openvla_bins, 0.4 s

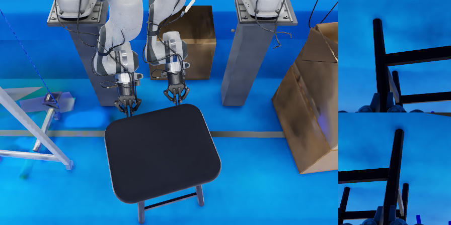R 44 -34 1331, 11 94 32, 99 -13 6, 11. L -192 22 1296, 6 95 32, 100 -8 4, 13. Camera 1449, -1 -51 -86

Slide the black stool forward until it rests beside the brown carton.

129 159 109 128 128 129 204 127 159 109 129 129 128 210
